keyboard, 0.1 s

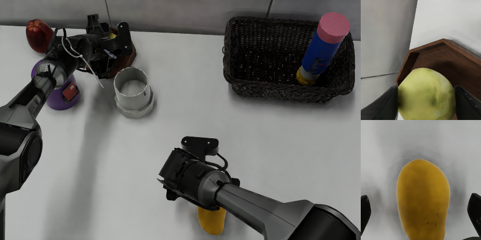R 57 891 237, 27 96 8, 95 -25 -17, 99. L -169 884 597, 20 78 59, 15 57 -81, 53. Camera 951, 0 91 41, 100 0 0

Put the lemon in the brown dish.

L> z23
